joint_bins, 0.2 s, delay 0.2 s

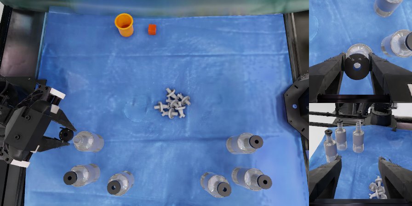R joints 7 -68 60 -2 18 3, -39 -234 337, -13 98 -13, 99 13 2, 42. L joints -20 -39 47 -2 48 2, -99 213 208, -21 -50 -84, -93 37 1, 25. Camera -142 5 680, 24 4 -97, 1 -100 -4

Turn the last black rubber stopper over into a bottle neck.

129 128 128 126 128 131 158 128 128 128 128 128 128 0
